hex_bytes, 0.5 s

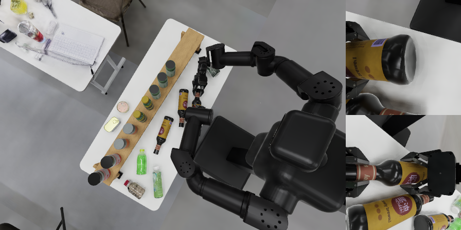R 166 1095 299, -8 71 -70, -99 -1 10, 30. L 153 1104 182, 3 97 25, -99 0 11, 62. Camera 1124, 0 99 14, 100 0 0

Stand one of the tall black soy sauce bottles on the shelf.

8EB80571680F7E8808ECE7B07F36CB7F87F57F9A49
